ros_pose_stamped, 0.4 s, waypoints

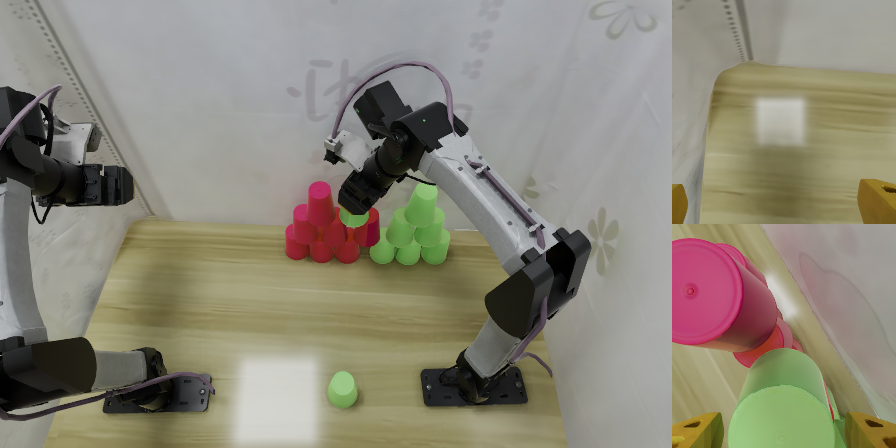R 305 -85 251, 24 36 -90, 83 -55 0, 53. L 272 355 310, 49 0 -87, 2 -100 1, 74. Camera -155 -40 860, 54 -1 -84, -2 -100 0
right_pose: {position: {x: 0.3048, y: -0.0854, z: 0.2512}, orientation: {x: -0.858, y: -0.461, z: -0.198, w: 0.106}}
right_gripper: {position: 0.0531}
left_pose: {position: {x: 0.2715, y: 0.3552, z: 0.3101}, orientation: {x: 0.968, y: 0.010, z: 0.251, w: 0.001}}
left_gripper: {position: 0.0742}

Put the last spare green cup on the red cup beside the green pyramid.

right_pose: {position: {x: 0.3043, y: -0.0856, z: 0.2685}, orientation: {x: -0.853, y: -0.461, z: -0.223, w: 0.107}}
right_gripper: {position: 0.0641}
left_pose: {position: {x: 0.2716, y: 0.3552, z: 0.3101}, orientation: {x: 0.968, y: 0.010, z: 0.252, w: 0.001}}
left_gripper: {position: 0.0753}
